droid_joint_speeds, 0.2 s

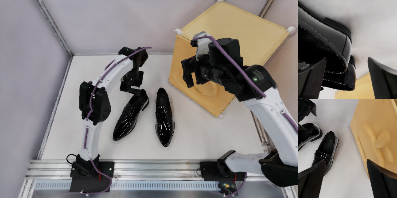R joints 33 76 97 -56 7 0, 297 -136 356, 75 34 -56, 46 -88 8, 74. L joints -28 128 121 -84 -9 -111, 391 94 111, 6 14 -99, 99 -12 5, 74. Camera -114 16 859, 51 3 -86, 1 -100 -3

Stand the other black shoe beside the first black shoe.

[0.10, 0.18, -0.05, 0.12, -0.09, -0.03, 0.12, 0.04, -0.17, -0.06, 0.01, -0.02, 0.11, 0.00]
